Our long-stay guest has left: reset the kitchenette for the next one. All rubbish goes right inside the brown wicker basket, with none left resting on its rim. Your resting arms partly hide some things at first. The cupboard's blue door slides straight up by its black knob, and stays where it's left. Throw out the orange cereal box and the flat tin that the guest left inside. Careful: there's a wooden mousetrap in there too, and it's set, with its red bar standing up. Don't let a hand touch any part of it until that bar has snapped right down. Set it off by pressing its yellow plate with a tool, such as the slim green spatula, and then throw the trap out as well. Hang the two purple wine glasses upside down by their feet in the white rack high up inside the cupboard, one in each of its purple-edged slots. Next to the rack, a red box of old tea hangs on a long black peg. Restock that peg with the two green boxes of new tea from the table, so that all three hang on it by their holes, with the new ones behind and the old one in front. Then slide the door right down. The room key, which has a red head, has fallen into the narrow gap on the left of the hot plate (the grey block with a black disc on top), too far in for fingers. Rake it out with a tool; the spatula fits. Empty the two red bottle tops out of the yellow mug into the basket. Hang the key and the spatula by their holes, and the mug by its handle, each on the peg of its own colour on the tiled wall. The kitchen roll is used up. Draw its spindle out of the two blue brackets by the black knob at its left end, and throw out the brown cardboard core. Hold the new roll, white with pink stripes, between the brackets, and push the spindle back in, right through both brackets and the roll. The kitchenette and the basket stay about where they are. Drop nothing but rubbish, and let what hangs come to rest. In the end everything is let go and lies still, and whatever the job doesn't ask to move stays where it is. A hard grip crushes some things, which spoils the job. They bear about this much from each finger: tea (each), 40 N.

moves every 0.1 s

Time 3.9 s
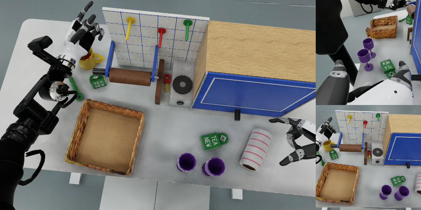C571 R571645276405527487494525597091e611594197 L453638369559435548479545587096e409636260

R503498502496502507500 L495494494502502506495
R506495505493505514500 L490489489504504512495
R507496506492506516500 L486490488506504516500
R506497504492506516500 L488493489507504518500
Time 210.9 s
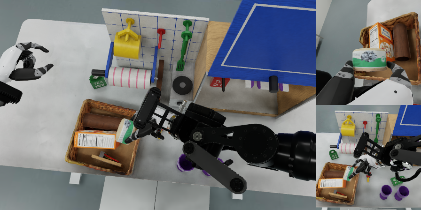C571 R480653285421554472505552585059e567573254 L423645334581541542473462589032e372607231

R497508506507496497490e487496502
R496505506506496498490
R498505505505497498490
R498504504504497498490
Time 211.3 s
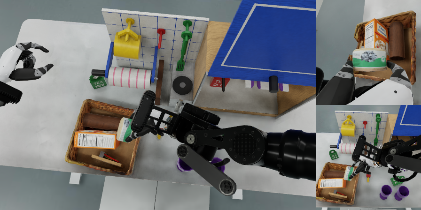C571 R480656287424559472503545589059e563573255 L423645334581541542473462589032e372607231

R498504504504497499490
R499504504504498499490
R499505504503498499490
R499504503503498499490
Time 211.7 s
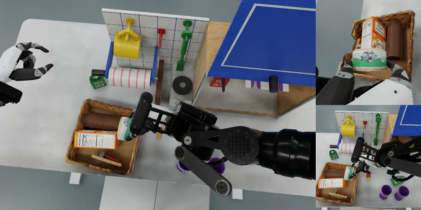C571 R479658288426562472500541591059e562573255 L423645334581541542473462589032e372607231

R499502502
hold
hold
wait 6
R500507500
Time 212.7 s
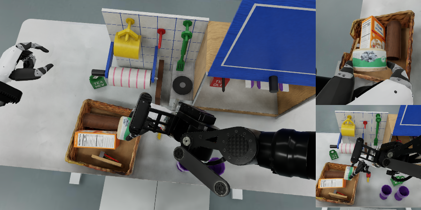C571 R479659288426562473500540592059e561574256 L423645334581541542473462589032e372607231

R500514500
R500517499
R499514499
R499512499
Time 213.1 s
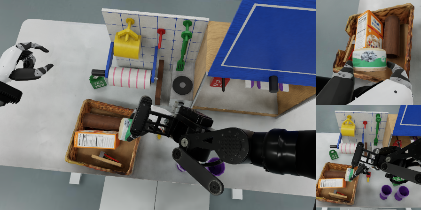C571 R479664289427562473500540592059e560577257 L423645334581541542473462589032e372607231

R499507499
R500506499e504510502
R500506499e505510502
R502508499
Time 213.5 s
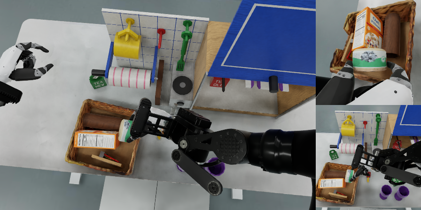C571 R479667288427562473500540592059e561581258 L423645334581541542473462589032e372607231

R501506500
R500506500
R500506500
R500504499500500501516
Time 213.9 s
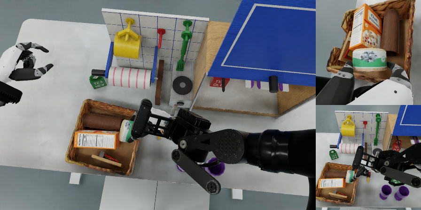C571 R479669289427562473500540592059e560582259 L423645334581541542473462589032e372607231

R500501499500500501516
R500501499500500500513
R500501499500500500505
hold
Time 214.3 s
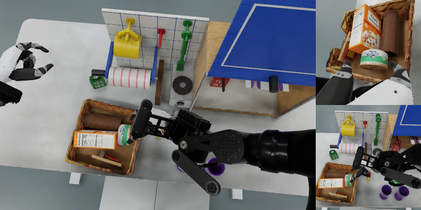C571 R479669289426562473500539592067e561583259 L423645334581541542473462589032e372607231

hold
hold
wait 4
R503489503 L506511498495499501500
R506477506 L511522496490499502500
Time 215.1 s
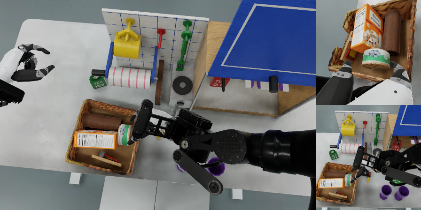C571 R480667288426562472499540591067e562581258 L424649334580544541472467590032e372607232

R510471508502502502500 L518527493488499502500
R514473506503503503500 L518528493487498503500
R510482504502503502500 L514518495491500502500
R517483503505504504500 L514515497492500501500
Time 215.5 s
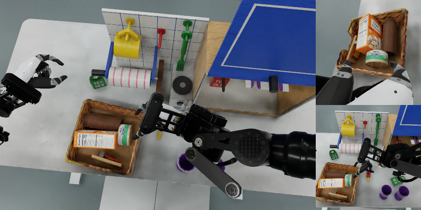C571 R484658290423560477501537593067e568576254 L429659331577553534471481594032e373609234

R526481499507504505500 L516522496490499502500
R528481499506505505500 L519521495490500502500
R530485501507505505494e535501482 L518516498492500501500
R535490500509504505494e537505479 L517513500494500501500
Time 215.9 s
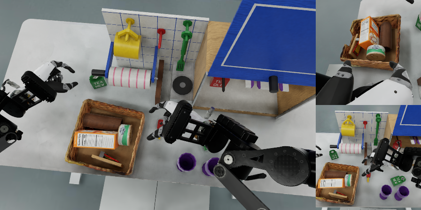C571 R496652288419557487503527596066e581575248 L436667330575560528470493595032e376613238

R536494499507505506500 L516512500494500501500
R535496500507506506493 L514510502495500501500
R537499502508506506493 L512507503496500501500
R536501502508506505500 L511506503496500501500
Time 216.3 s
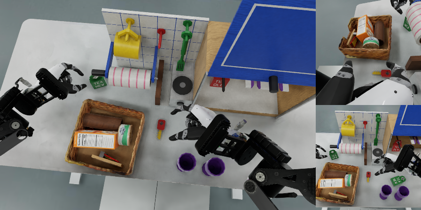C571 R510651288414551499508516599059e593578239 L441672330574563523470500595032e378616242

R537503504507507506489 L507503502
R537505505507506507489e528523472 L503500501
R539508507507507506500e526524472
R541513507504509506493
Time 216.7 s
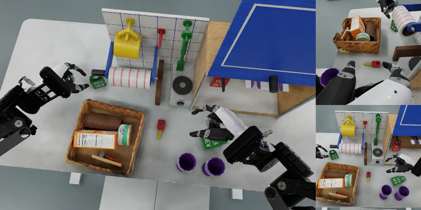C571 R524653290410542510514505599046e602586229 L442672330574564522470501596032e379616243

R539512509505508506493
R535510510505507506500
R534512512504508506493
R533512514504508506493e508524486
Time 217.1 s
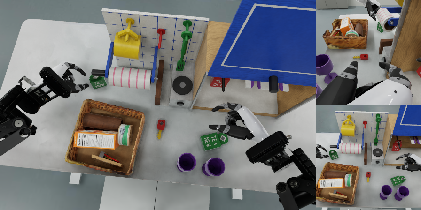C571 R537655295408532523523497597036e606593224 L442672330574564522470501595032e379616243

R529512512503507505500e507524486
R530517512501507505500 Le500495503
R528512519502507506500 Le500494503
R525510521502507506500 L499498501
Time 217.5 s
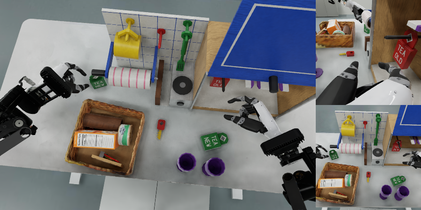C571 R549658302409523533533495594035e607601221 L442672330574564522470500596032e379615243

R520506524502505505500e499521498
R514503526501504503500e498520498
R513509518498504501500
R506503516
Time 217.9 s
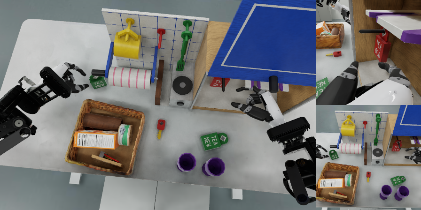C571 R555660312410519539539496592035e606607222 L442672330574564522470501595032e379615243

R502496517500499500500
R500493516
R501494514e498506501
R500495508e500507497
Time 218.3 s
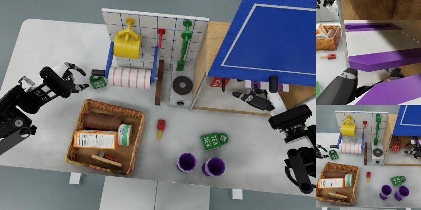C571 R556657318409519538537494593035e605608223 L442672330574564522470501595032e379615244

R501503502499500499500
R500500504
R499496507
R499495507501499499500
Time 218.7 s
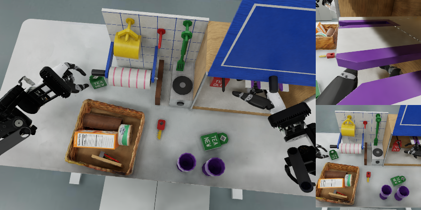C571 R556657319409520537537495593035e605609224 L442672330574564522470501595032e379615244

R499495507
R499496507
R499496505
R499497503e500504498 Le500495503
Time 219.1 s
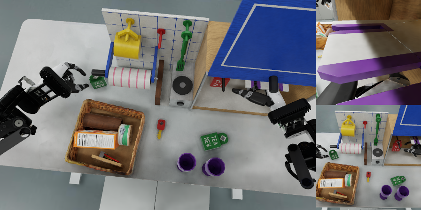C571 R555656321409520537536494593035e604609225 L442672330574564522470501595032e379615244

R500497502e500504497 Le500495503
R501504499
hold
L500502499
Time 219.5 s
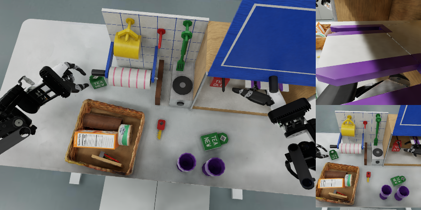C571 R555656321409521537536494593035e605610224 L442672330574564523470501595032e379614244

hold
hold
hold
hold
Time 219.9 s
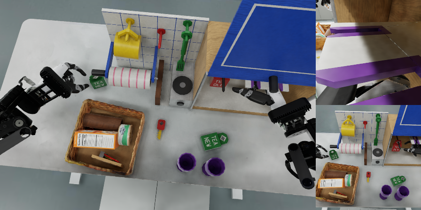C571 R555656321409520537537494593035e604610224 L442672330574564522470501596032e379614244

hold
R493500502499499499500 L505504502
R486500504 L510509504
R483498505 L512511504
R485498505 L511510503
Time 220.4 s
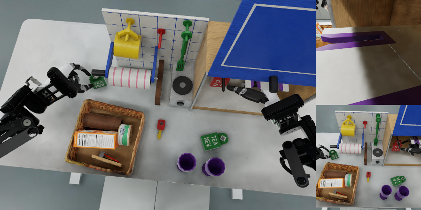C571 R551656323409521536536495593035e603610226 L445675332574564523470501595032e381617246

R487498505 L510509503
R487498504 L510509503
R492499502501500500467 L506505502500500500466
R497500500501500500467 L502502500500500500466
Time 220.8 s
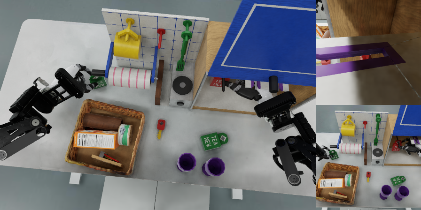C571 R547655324409521536536494593015e602611228 L448678332574564522470501596015e383619248

R500500500500500500488 L500501501500500501488
R500500500500500500488 L500501500500500501488
R500500500500500500488 L500501500500500500488
hold
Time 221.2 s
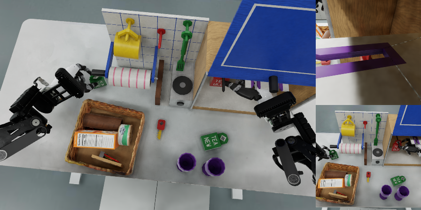C571 R547655324409521536536494593016e602611228 L448678332574564523470500596015e383619248

hold
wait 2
R499500491 L499491501
R498499483 L497483501
R499500478 L497474503
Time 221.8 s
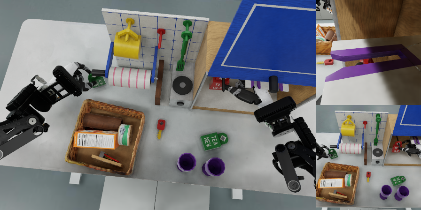C571 R546655320409521536536494593016e604610226 L448674332573564522470501595015e382617248

R499500479 L497473504
R500500487 L499481503
R500500489 L499484502e497486502
R500500487 L499484501e497484502
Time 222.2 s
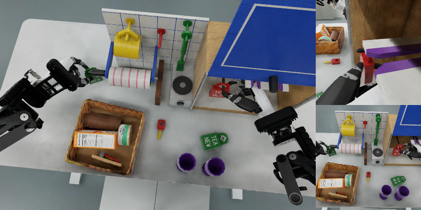C571 R546655314409521536536494593016e606608222 L447667333574564522470501595015e381613248

R500500487 L498481504
R501500491 L498487502
R501500492e503503491 L499493501
R500500493e503504491 L500496500
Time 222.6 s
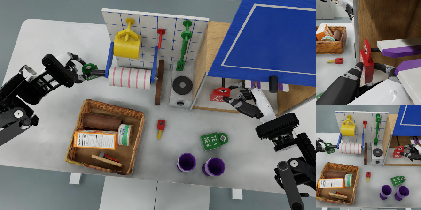C571 R546654311409521536536494593016e607608219 L446664334573564522470501595015e380610248

R499502491 L501497500
R500502493 L501497501
R501500494 L501498501
R501500494 L501498500e500493503
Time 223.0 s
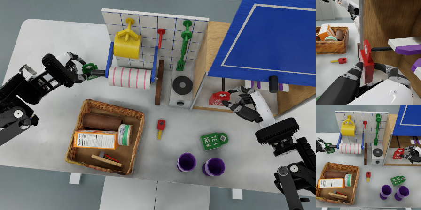C571 R545654308409521536536494593016e607608218 L446663334574564522470501595015e380610248

R501500494 Le500492503
R501500497 L500498501
hold
hold
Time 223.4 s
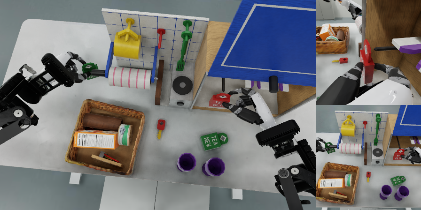C571 R545654307409521536536494593016e608608217 L446663334574564522470500596015e380608249

hold
hold
hold
hold
